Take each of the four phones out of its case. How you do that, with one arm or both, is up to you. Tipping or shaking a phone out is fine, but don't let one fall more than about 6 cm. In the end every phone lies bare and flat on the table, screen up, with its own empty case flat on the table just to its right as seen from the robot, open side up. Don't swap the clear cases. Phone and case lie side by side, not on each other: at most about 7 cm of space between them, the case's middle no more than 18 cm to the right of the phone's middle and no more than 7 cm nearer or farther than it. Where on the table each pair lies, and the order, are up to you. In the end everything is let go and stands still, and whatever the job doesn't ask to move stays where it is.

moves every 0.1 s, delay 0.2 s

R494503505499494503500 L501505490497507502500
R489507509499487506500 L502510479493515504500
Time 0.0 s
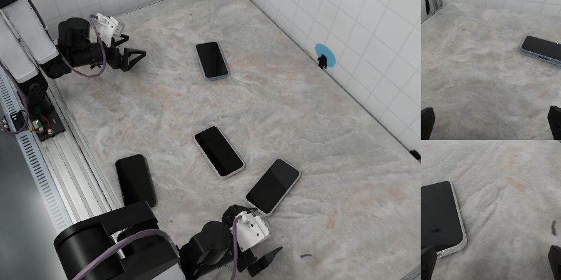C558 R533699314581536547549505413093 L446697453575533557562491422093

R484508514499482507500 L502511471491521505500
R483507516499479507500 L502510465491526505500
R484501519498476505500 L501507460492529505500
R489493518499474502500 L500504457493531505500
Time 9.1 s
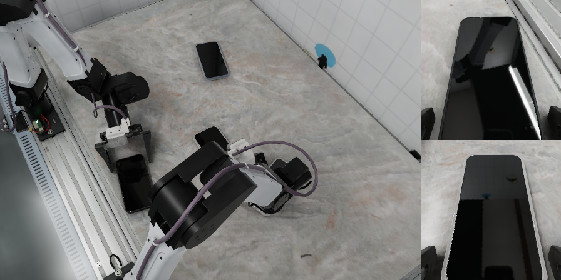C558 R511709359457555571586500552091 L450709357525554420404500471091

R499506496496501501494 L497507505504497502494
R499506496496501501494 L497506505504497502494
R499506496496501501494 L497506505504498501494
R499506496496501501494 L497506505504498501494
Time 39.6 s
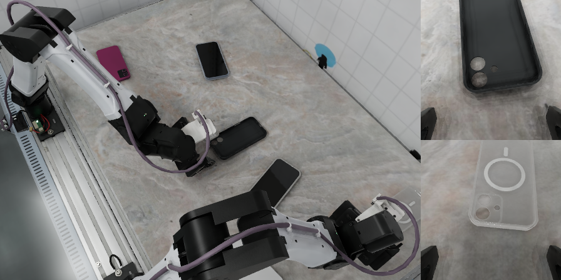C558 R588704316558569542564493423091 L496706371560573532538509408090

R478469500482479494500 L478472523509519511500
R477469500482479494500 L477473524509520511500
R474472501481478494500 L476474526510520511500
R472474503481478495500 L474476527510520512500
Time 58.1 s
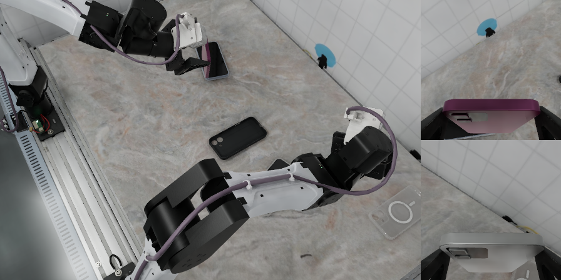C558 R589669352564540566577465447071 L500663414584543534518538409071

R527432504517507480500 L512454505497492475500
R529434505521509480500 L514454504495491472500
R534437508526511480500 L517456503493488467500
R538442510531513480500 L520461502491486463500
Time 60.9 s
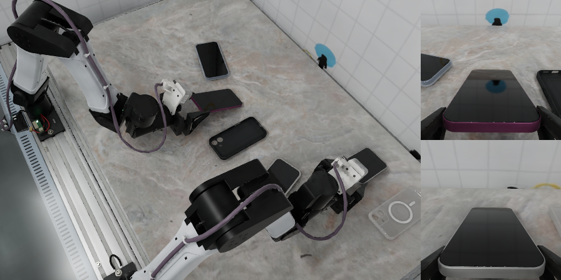C558 R585702348577529557559504419071 L494700399581527552554499416071

R508493495492504505500 L499506494491499509500
R510488497493504504500 L501502494491499508500
R512484497495504501500 L502494496493499504500
R511488496494504501500 L503493495494500504500
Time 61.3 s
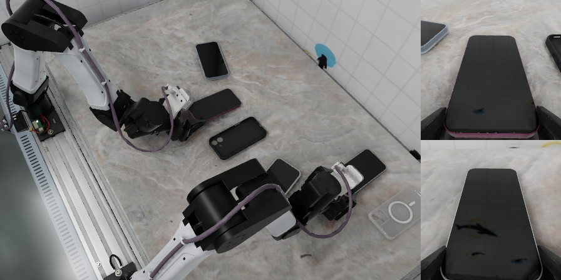C558 R583708346572543554558505419071 L492708398576542550554500416071

R510491495494504502500 L504492496495500503500
R509494495493504503500 L504493497495500504500
R507497494493504504500 L503496497494500504500
R506500493492504505500 L502499497494500505500
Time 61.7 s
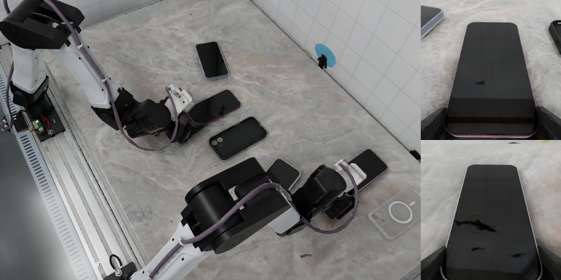C558 R584709346571546553558504419071 L491709397574547548555500416071

R505502493492504506500 L501501497494500506500
R505500493493504505500 L501500497494501505500
R503500493494503504500 L500500497495501505500
R502500493494503503500 L499500497496501504500
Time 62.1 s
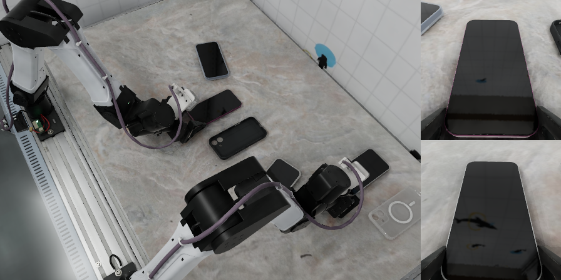C558 R585709347570550552558504418071 L492709397572550548556499417071

R502500493495503502500 L499500497496501503500
R502500493495503502500 L499500497496501503500
R502500493495503502500 L499500497496501503500
R502500493495503502500 L499500497496501503500
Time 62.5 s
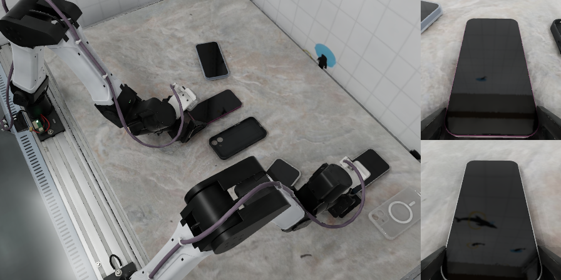C558 R585709347570550552558504418071 L492709397572551548556499417071

R502500493495503502500 L499500497496501503500
R503500493495503502500 L499500497496501503500
R502500493495503502500 L499500497497501503500
R502500494496503502500 L499500497498501502500
R502500494497503502500 L499500497
R502500494497503501500 L499500497
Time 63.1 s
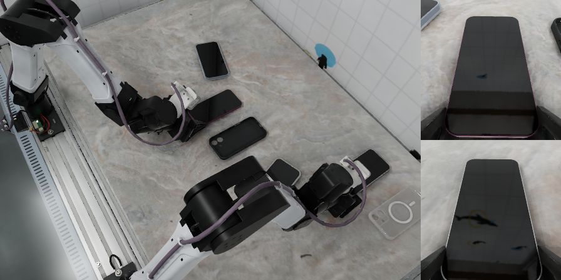C558 R585709346569552550558502418071 L492709397571553546556498417071

R502500495497503501500 L499500497
R502500495497503501500 L499500497
R502500495497503501500 L499500497
R502500495498503501500 L499500497
R502499495498503501500 L499500497
R502499495498503501500
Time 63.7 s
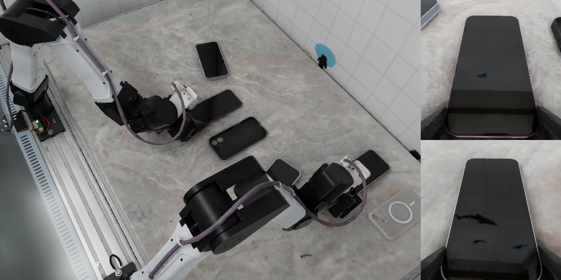C558 R585709346569552550557502418071 L492709397571554546556498417071

R502499496498502501500
R502499496
R502499497
R501499498
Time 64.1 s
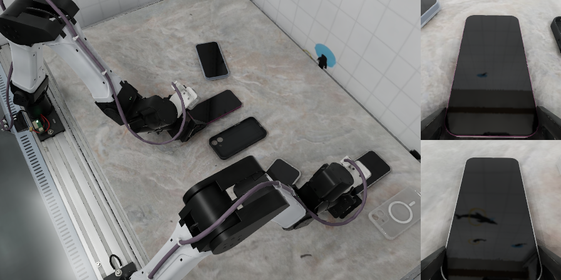C558 R585709346569553549557502418071 L492709397571554546556498417071

R501499498
R501499497
R502499497
R502499497
R501499497
R501499498
R501499498
R501499497499502500514 L500500500500500500514
R502499497499502501512 L500500500500500500512
R502499497499502501507 L499500501501500500507
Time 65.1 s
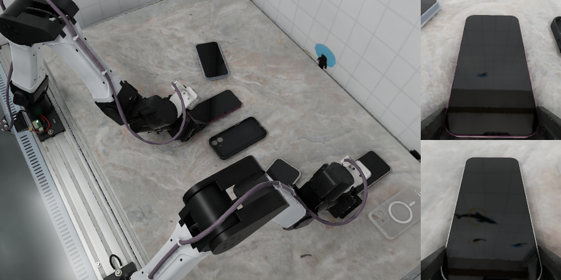C558 R585709346569553549557501418075 L492709396571554545555497417076

R502499498 L499501504
R501499498 L499501504
R501499498 L499501504
R499494498500501500500 L491488500500500502495
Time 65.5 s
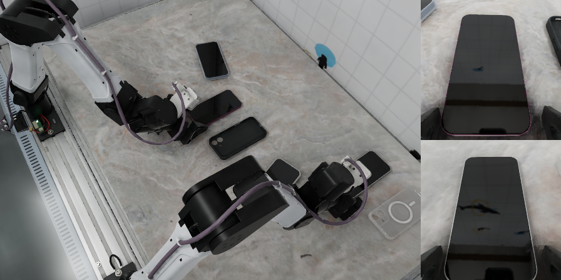C558 R585709345569554548557501418083 L493709396571554544555497416083

R496489497501500500500 L483476497499502505495
R494486497 L479467495498502505490
R492483498502499499500 L489465512497503504490
R492478500503498498500 L499469530496503503490
R494474501505498496500 L506475544495504504490
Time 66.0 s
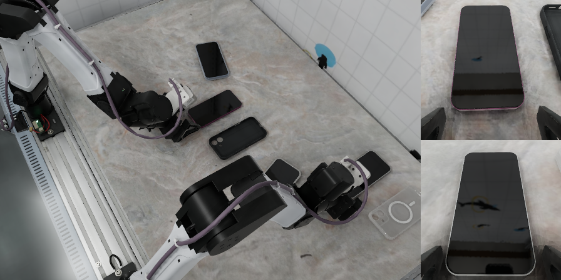C558 R583709344568557547556501417083 L487703392568563537550496414070

R498474504505498495500 L508481536499503502490
R499470505506497494509 L511481532500506501490
R499466506507497493509 L515480532501507499490
R498462506507496493505 L519475544501506498490
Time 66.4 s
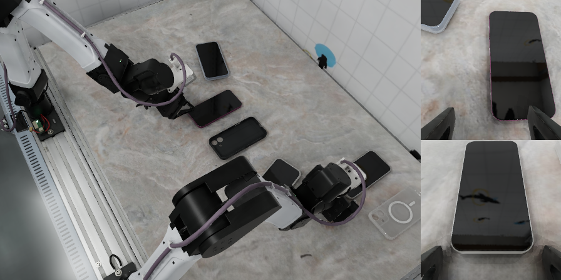C558 R581709342566559546556502417086 L485702403562573530551493414056

R500462509508496492500 L520471539503504495490
R499462509508495491500 L521474537504506495490
R496464508508495492500 L521478538505507496490
R493464507507494492500 L522481547505506497490
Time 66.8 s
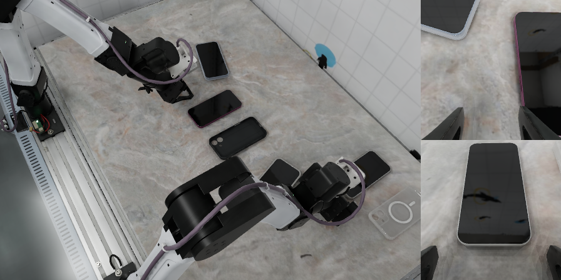C558 R579706342566559547557502418091 L485702414557578525549491413041

R497464508507495491500 L520483542507504496490
R494463507508494490500 L521493535507504497490
R490464506507493490500 L521503532508504497490
R486463505507493490500 L524509530509503496490
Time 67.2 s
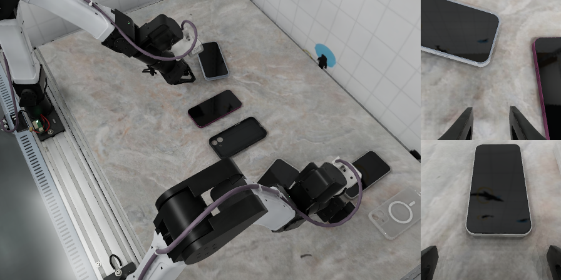C558 R575704341564559548558503419091 L487699425557579522548490413026

R487458506508492488500 L526509532512500493490
R487458506508492488500 L528508528512500491491
R487461506507492488500 L529506526512499490493
R487463506507493488500 L530502525511499492500
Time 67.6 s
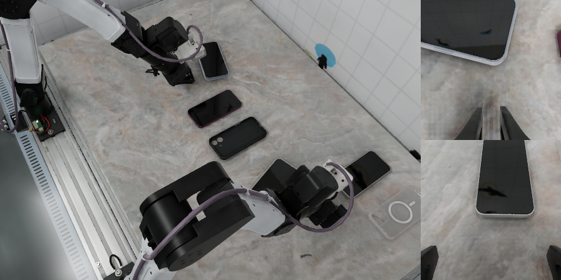C558 R569703339563560550560504420091 L487708428553582520547492412013

R487464505507493488500 L528504525510499496500
R486465505507493488500 L529504525510499498500
R486464506507493488500 L528504524509499500500
R486465506507492489500 L527504522509499501500
